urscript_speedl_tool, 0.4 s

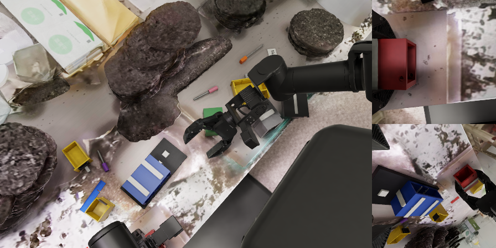R 17 859 191, -70 50 -51, -67 -69 25, 108. L -118 934 -93, 0 100 0, 61 0 -79, 71. Camera 946, 0 95 31, 100 0 0

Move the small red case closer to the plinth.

speedl(in_tool([0.000, 0.000, 0.000, 0.00, 0.00, 0.00]), a=5) # right
rq_move(0) # right
speedl(in_tool([0.011, -0.008, -0.013, 0.00, -0.01, 0.13]), a=5) # left
rq_move(186) # left
